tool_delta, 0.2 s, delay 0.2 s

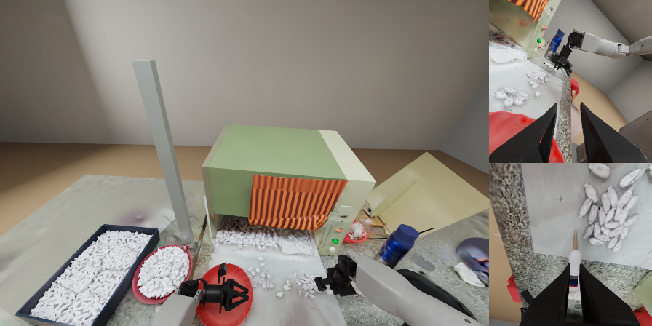R 402 851 341, 0 100 -2, -14 2 99, 14. L 17 760 291, 100 1 -2, -1 -58 -82, 38. Base. Camera 912, 1 53 85, 100 -2 0

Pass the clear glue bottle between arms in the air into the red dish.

R498500497500500501492 L500500500500500500501 B500500500
